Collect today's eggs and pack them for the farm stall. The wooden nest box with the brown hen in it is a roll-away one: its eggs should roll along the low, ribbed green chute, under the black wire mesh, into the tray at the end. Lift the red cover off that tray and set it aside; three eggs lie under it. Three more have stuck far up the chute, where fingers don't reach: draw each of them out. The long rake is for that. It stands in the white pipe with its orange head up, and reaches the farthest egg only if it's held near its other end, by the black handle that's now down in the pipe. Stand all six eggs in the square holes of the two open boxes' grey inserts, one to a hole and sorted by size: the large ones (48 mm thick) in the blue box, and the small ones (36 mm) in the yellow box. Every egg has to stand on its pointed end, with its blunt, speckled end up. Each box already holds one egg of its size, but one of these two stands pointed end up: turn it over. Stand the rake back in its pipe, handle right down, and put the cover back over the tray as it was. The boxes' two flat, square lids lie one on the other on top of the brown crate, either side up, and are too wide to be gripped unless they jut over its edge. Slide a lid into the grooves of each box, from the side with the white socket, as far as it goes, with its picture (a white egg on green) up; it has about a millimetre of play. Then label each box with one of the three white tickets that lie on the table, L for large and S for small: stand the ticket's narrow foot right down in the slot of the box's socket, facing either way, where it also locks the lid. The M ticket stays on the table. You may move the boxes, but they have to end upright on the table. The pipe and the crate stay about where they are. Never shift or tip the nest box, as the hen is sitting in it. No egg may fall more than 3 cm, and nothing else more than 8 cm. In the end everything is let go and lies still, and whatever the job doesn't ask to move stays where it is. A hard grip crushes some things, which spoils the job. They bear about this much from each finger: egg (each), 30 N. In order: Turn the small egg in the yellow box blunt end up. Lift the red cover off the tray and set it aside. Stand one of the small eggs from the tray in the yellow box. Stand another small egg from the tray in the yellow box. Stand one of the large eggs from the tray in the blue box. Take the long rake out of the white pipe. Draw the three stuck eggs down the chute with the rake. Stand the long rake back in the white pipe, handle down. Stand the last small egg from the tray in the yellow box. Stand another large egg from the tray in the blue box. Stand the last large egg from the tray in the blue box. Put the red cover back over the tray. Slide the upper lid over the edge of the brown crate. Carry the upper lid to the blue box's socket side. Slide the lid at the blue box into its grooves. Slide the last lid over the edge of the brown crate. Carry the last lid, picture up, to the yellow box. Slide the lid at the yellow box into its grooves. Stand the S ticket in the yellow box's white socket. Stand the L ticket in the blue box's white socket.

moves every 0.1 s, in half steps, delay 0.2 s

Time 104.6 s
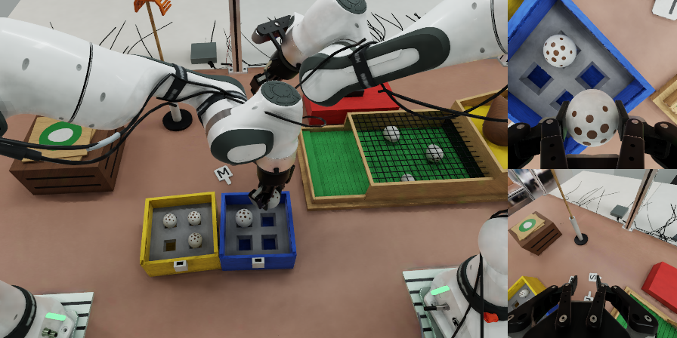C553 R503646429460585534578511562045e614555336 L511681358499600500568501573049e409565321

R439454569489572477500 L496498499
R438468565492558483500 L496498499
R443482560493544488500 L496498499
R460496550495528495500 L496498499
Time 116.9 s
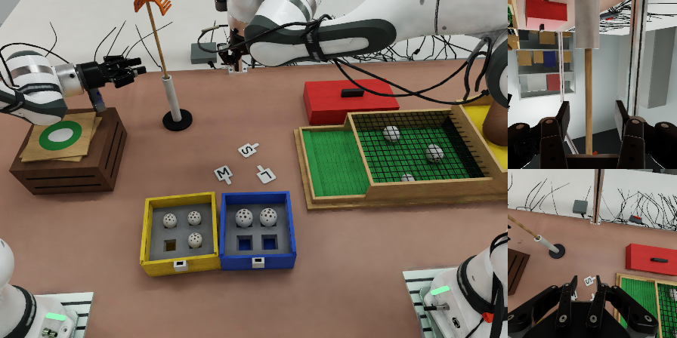C553 R494638440493592539598499520045e598566348 L415652463587509548452501588050e356568340

L501498494
L501498494
L501498494
L501498494
L501498496
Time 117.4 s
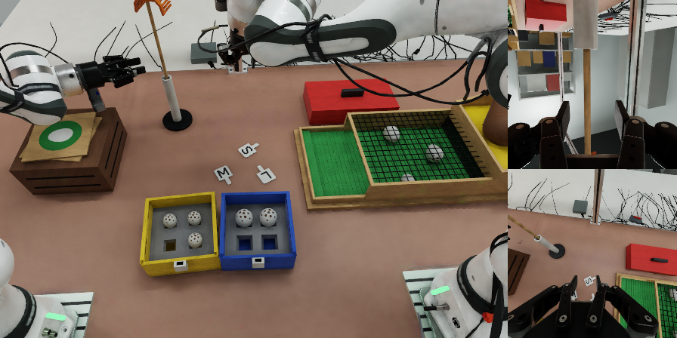C553 R494638440493592539598499520045e598566348 L414652463587509548452501588050e356568340

L501498496
L501496496
L508498500
L515498504
L531500514
L544502524
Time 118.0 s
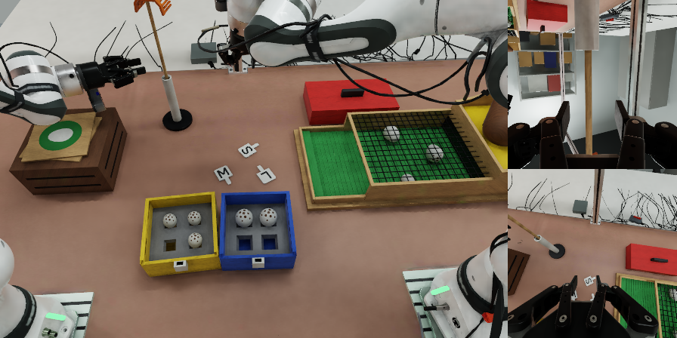C553 R494638440493592539598499520045e598566348 L415652463588510547452501588050e357568341

L551506534500500500500
L556510541
L549512542
L543514542
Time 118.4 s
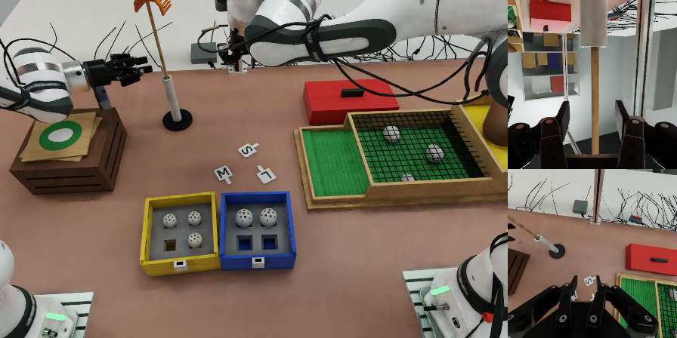C553 R494638440493592539598499520045e598566348 L423651465589511545455500589050e359569342

L533514539499496496500
L527512538499494496500
L520510534499494496500
L515508531499494496500
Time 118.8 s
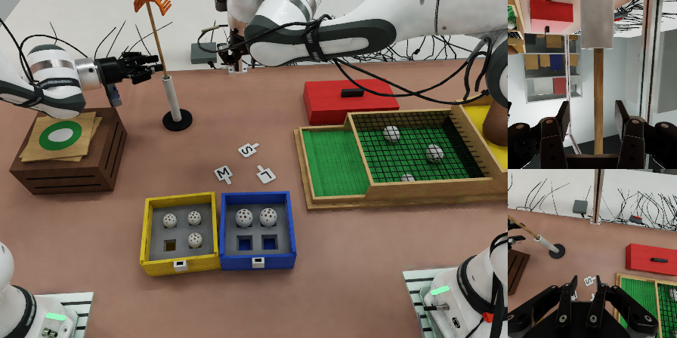C553 R494638440493592539598499520045e598566348 L429652467589511544456500590050e360571345

L508506525501494496500
L503506521501492496500
L501506519501492496500
L501506519501492496500
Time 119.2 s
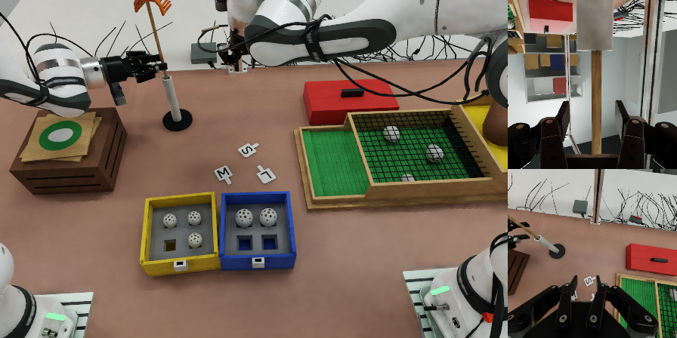C553 R494638440493592539598499520045e598566348 L430653469589511544456500590050e361572346

L501506519501494496500
L500506515501494496500
L499504510502496499460
L499502506502498499460
